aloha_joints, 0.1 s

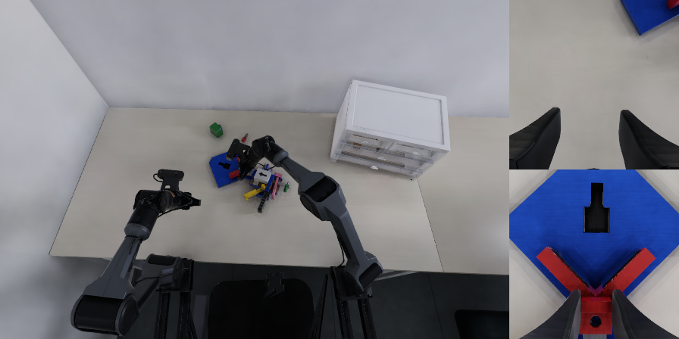R joints 32 136 -113 15 52 -38, 397 87 64, 13 36 -92, 94 -35 -1, 22. L joints -8 58 -35 -2 49 3, 215 277 164, 38 -4 -92, -10 -100 0, 42. Camera -93 13 992, 46 2 -89, 3 -100 -1
[-0.132, 1.021, -0.605, -0.029, 0.847, 0.056, 0.43, 0.564, 2.372, -1.976, 0.266, 0.914, -0.656, 0.22]

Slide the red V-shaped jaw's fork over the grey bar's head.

[-0.132, 1.021, -0.605, -0.029, 0.847, 0.056, 0.43, 0.563, 2.371, -1.974, 0.266, 0.913, -0.656, 0.10]
